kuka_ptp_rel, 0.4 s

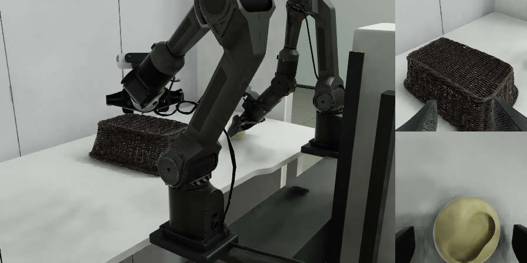R joints 0 101 -13 -2 -37 0, 293 -300 29, 67 2 -75, 2 -100 -1, 86. L joints -4 62 -16 75 -40 -51, 253 153 213, 65 -65 -39, -70 -71 1, 48. Camera -453 844 470, 59 -74 -31, -78 -63 0

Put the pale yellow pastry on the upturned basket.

R: PTP_REL {A1 0.19, A2 3.94, A3 -1.25, A4 0.33, A5 -2.63, A6 -0.15}
R: GRIP(86.6)
L: GRIP(48.0)
